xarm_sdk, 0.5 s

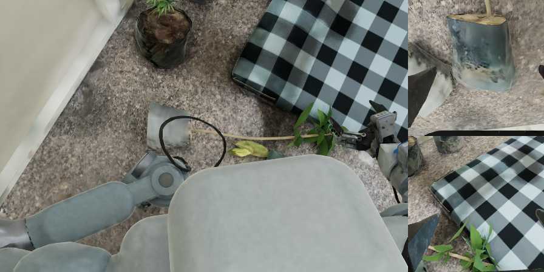R 294 -323 228, 79 23 -57, 26 -97 -3, 101. L 190 139 147, 10 10 -99, -68 73 1, 101. Camera 63 49 1371, 18 -3 -98, -14 -99 0
right.set_servo_cartesian([294.1, -323.3, 228.3, -177.0, -55.1, 12.3])
right.set_gripper_position(850)
left.set_servo_cartesian([190.0, 138.8, 147.4, 179.6, 8.3, -136.9])
left.set_gripper_position(847)

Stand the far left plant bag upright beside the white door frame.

left.set_servo_cartesian([199.9, 143.7, 123.9, 179.9, 8.0, -137.8])
left.set_gripper_position(850)
